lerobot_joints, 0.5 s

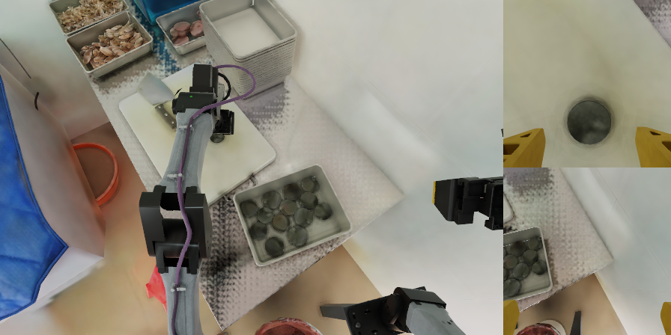R joints -21 58 98 -90 -5 -11, 176 -279 357, 63 -14 -76, -15 -99 5, 93. L joints -15 140 129 -53 0 0, 561 82 85, 43 -11 -89, -26 -97 0, 57. Camera 93 85 750, 43 -10 -90, -22 -97 0
{"right_j1.pos": -20.7, "right_j2.pos": 58.2, "right_j3.pos": 97.8, "right_j4.pos": -89.7, "right_j5.pos": -5.3, "right_j6.pos": -11.0, "right_grip.pos": 100, "left_j1.pos": -14.7, "left_j2.pos": 139.6, "left_j3.pos": 129.2, "left_j4.pos": -52.8, "left_j5.pos": -0.1, "left_j6.pos": 0.3, "left_grip.pos": 62}

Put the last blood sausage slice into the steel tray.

{"right_j1.pos": -20.7, "right_j2.pos": 58.2, "right_j3.pos": 97.8, "right_j4.pos": -89.7, "right_j5.pos": -5.3, "right_j6.pos": -11.0, "right_grip.pos": 100, "left_j1.pos": -14.7, "left_j2.pos": 144.7, "left_j3.pos": 129.7, "left_j4.pos": -53.0, "left_j5.pos": -0.2, "left_j6.pos": 0.4, "left_grip.pos": 63}
